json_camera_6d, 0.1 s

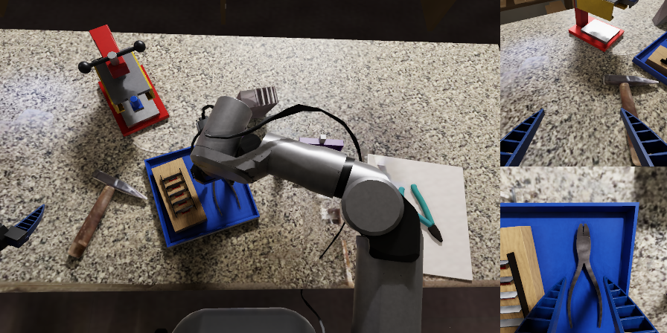R -77 23 854, -11 22 97, 94 -31 17, 51. L -481 73 710, 25 -49 83, 94 34 -7, 102. Camera 848, 6 -34 -94
{"right": {"position": [-0.077, 0.023, 0.854], "rotation": [-0.338, -0.925, 0.175, 0.935, -0.309, 0.174], "gripper": 0.051}, "left": {"position": [-0.481, 0.073, 0.710], "rotation": [0.249, -0.800, -0.546, 0.937, 0.342, -0.073], "gripper": 0.102}}

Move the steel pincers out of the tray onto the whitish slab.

{"right": {"position": [-0.077, 0.028, 0.864], "rotation": [-0.339, -0.924, 0.177, 0.935, -0.310, 0.173], "gripper": 0.050}, "left": {"position": [-0.481, 0.073, 0.710], "rotation": [0.249, -0.800, -0.546, 0.937, 0.342, -0.073], "gripper": 0.102}}
